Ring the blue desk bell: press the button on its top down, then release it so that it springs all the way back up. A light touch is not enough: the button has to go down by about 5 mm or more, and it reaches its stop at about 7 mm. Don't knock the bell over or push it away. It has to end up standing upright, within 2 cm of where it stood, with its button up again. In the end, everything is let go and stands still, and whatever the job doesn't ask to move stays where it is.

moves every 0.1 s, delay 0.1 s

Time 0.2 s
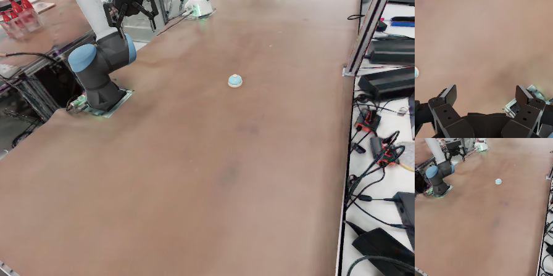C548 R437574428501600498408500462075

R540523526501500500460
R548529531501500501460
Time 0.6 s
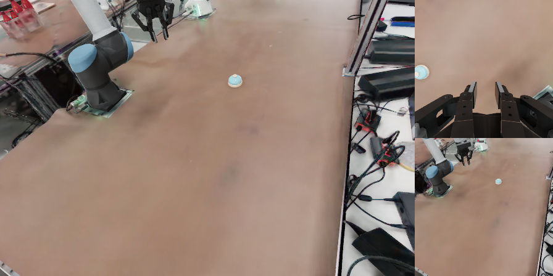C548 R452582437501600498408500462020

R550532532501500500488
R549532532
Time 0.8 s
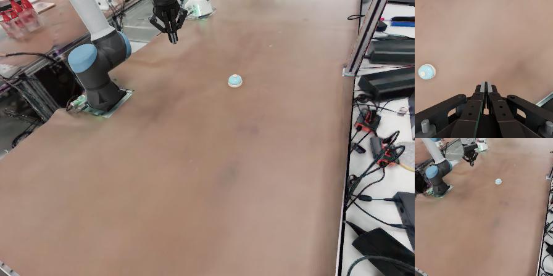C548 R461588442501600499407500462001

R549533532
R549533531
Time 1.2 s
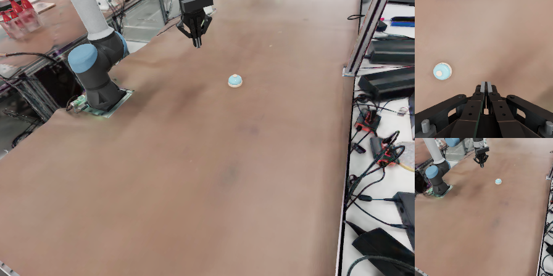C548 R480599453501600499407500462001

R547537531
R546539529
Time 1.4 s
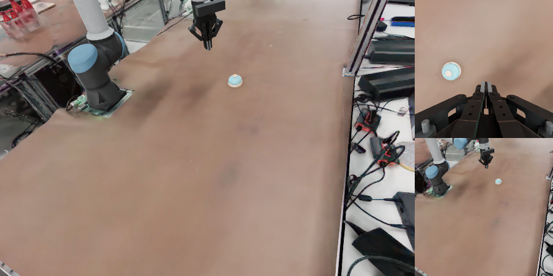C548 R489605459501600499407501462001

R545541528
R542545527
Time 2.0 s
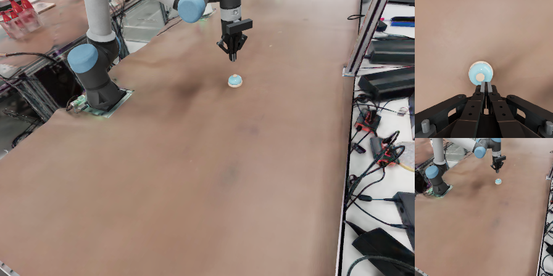C548 R511628473501600499407501462001

R504522504
R499510502
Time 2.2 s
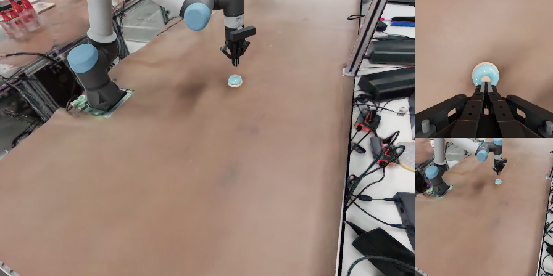C548 R513634474501600500407501462001

R499506501
R498504501
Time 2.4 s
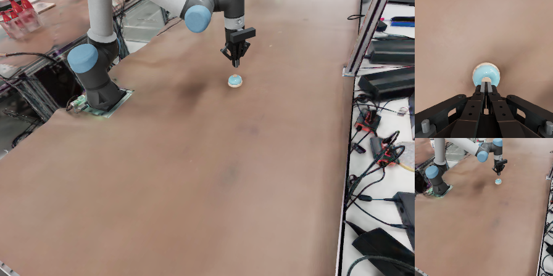C548 R513635474501600500407501462001

R498504501
R498503501
R498504501
R498503501
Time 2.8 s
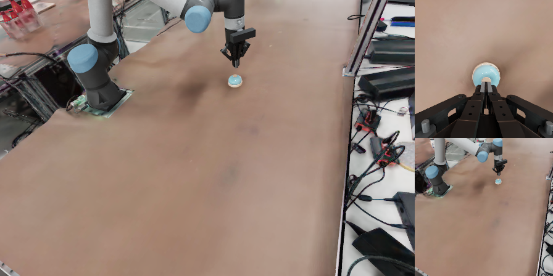C548 R513635474501600500407501462001

R498502500
hold
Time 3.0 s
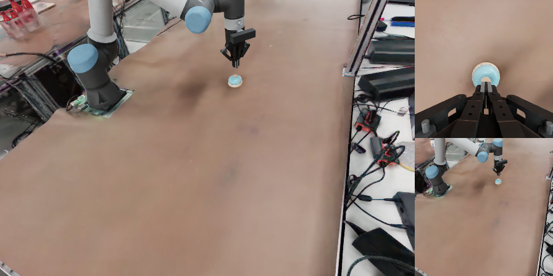C548 R513636474500600500407500462001

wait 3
R499509503
R499518506
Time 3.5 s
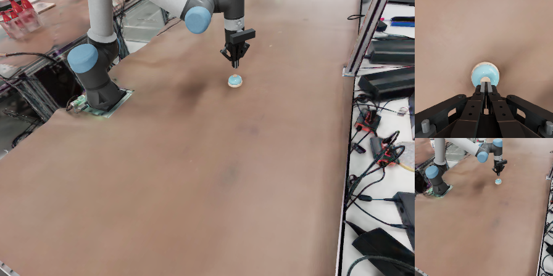C548 R513636474500600500407500462001

R499526506
R499526504
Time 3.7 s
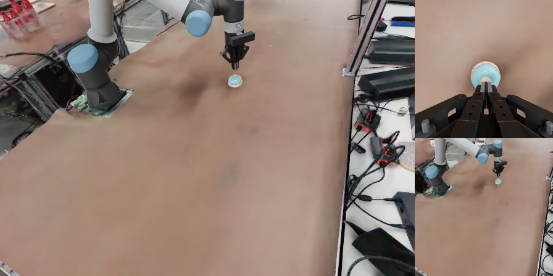C548 R512640475500600500407500462001

R499521502
R499515502
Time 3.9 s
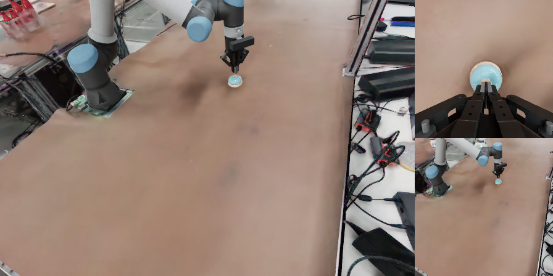C548 R512644476500600500407500462001

R500510501
R500508501
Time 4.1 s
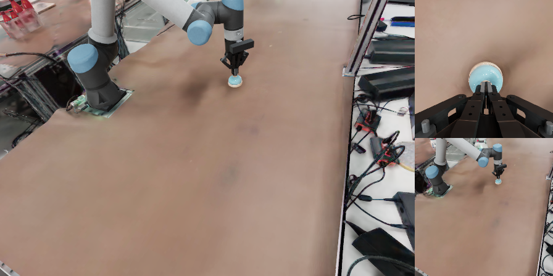C548 R512647476500600500407500462001

R500506500
R500505500
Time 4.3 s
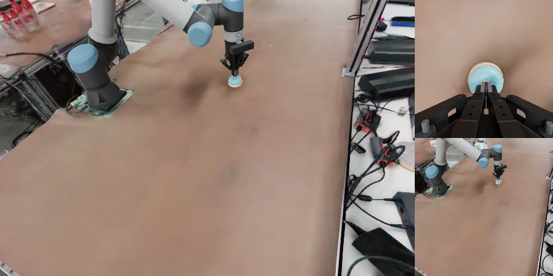C548 R512648476500600500407500462001

R500504500
R500503500
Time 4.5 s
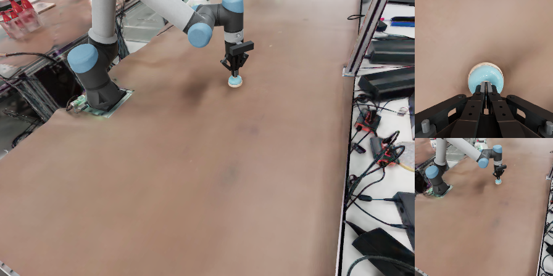C548 R512648476500600500407500462001

hold
hold
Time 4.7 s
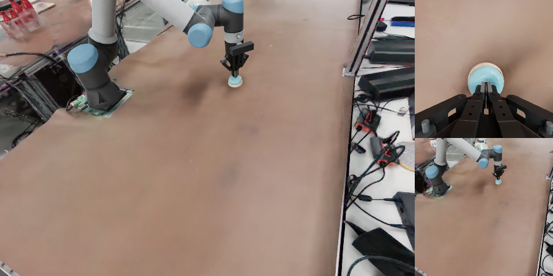C548 R512649476500600500407500462001

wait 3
R500495500
R500489500
R500474500
R501463500
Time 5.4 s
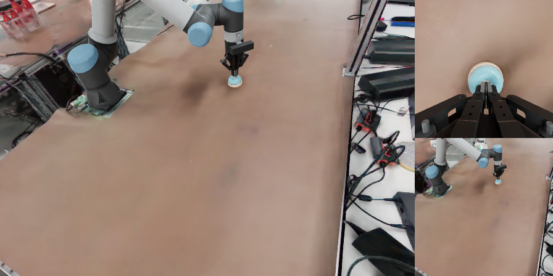C548 R512647476499600500407500462001

R502450500500500499540
R502446500500500499540
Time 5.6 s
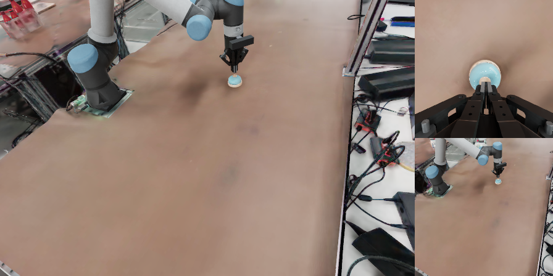C548 R511641476499600500407499462002

R503447500500500499540
R502452500500500499540
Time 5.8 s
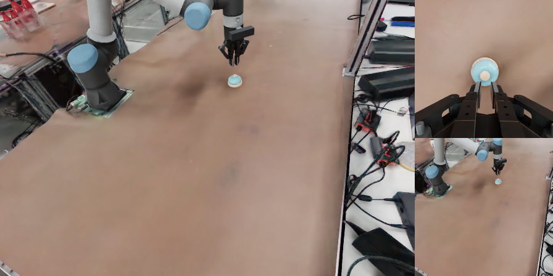C548 R511632476499600500407499462021

R502465500500500499540
R502474500500500499540
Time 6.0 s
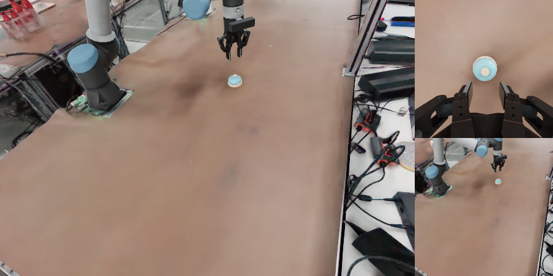C548 R511625476499600500407499462045

R502485500500500499535
R502489500500500499523
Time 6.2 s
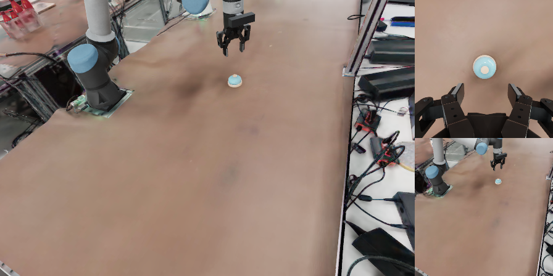C548 R511622476499600500407499462068

R502493500500500499511
R502494500
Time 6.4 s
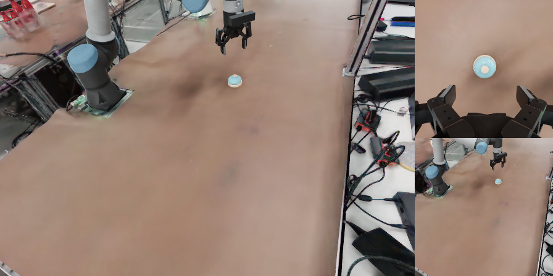C548 R511621476499600500407499462085

R502494500
R502495500
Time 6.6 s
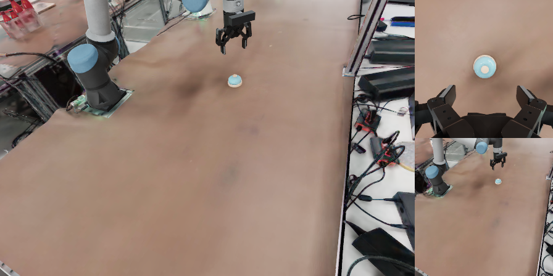C548 R512621476499600500407499462085

R501496500
R501498500
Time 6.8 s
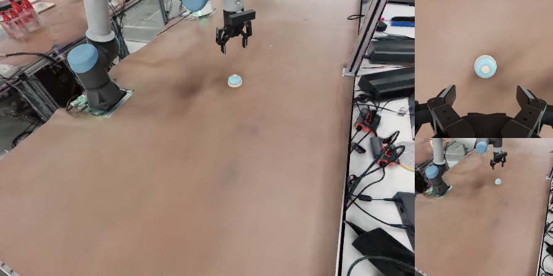C548 R512620476499600500407499462085

hold
hold
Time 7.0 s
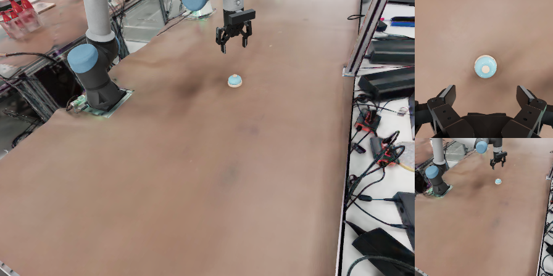C548 R512620476499600500407500462085

hold
hold
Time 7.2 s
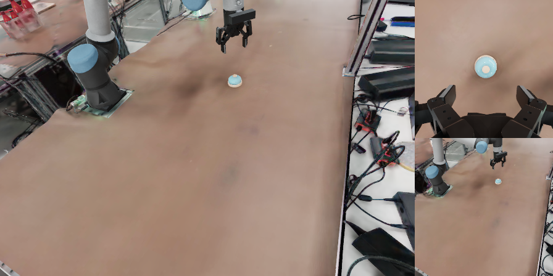C548 R512620476499600500407500462085

hold
hold
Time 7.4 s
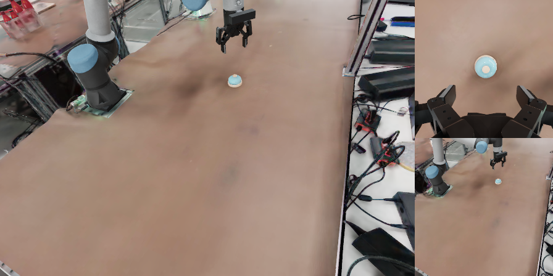C548 R512620476499600500407500462085

hold
hold
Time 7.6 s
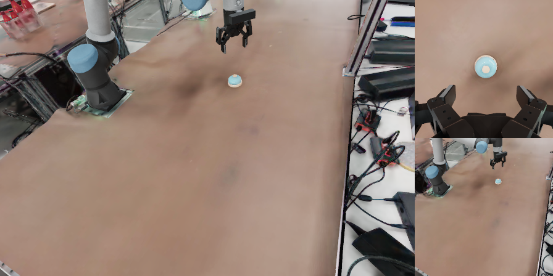C548 R512620476499600500407500462085

hold
hold
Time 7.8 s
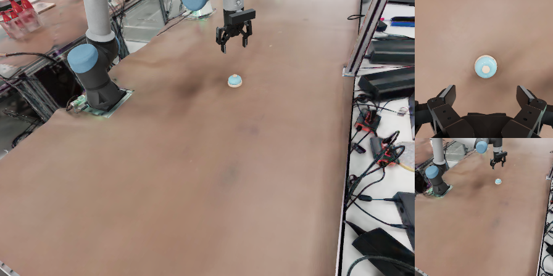C548 R512620476499600500407500462085

hold
hold
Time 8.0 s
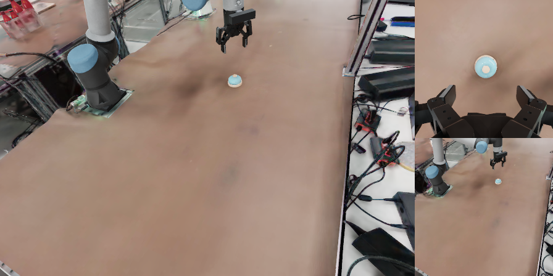C548 R512620476499600500407500462085

hold
hold
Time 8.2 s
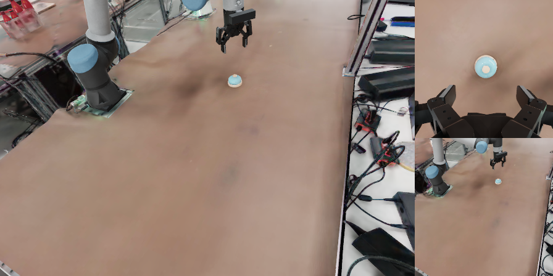C548 R512620476499600500407500462085

done
